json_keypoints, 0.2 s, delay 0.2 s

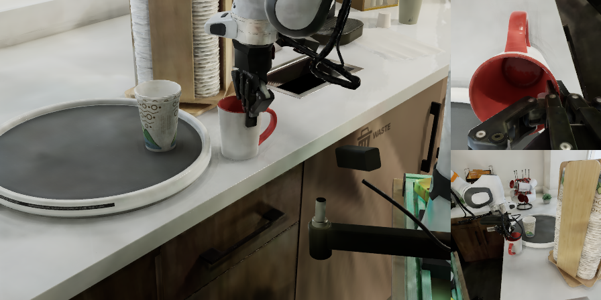R 393 -93 91, 5 -6 -100, -63 77 -8, 6. Camera 177 1014 613, 21 -86 -46, -97 -23 0
{"arm": {"points": [387.0, -85.6, 211.1, 401.6, -102.9, 92.5, 385.3, -82.9, 90.4]}}

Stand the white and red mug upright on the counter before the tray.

{"arm": {"points": [388.2, -85.2, 211.0, 400.8, -100.6, 92.3, 388.2, -85.2, 90.6]}}
